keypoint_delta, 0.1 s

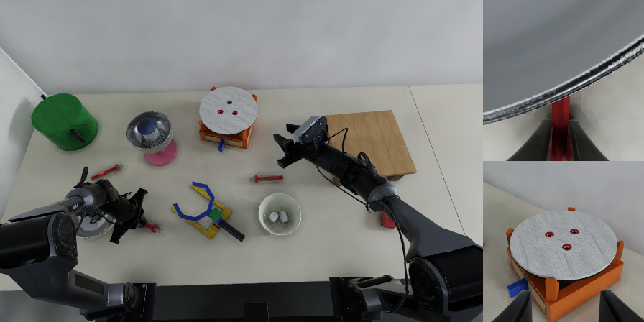R 108 625 389, -63 35 70, 75 0 66, 39. L -316 841 206, 15 99 -7, 35 1 94, 8. Camera 857, -1 90 44, 100 1 0

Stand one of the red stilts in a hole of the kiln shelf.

R500500500496500497503500503 L501498500498500492504501507
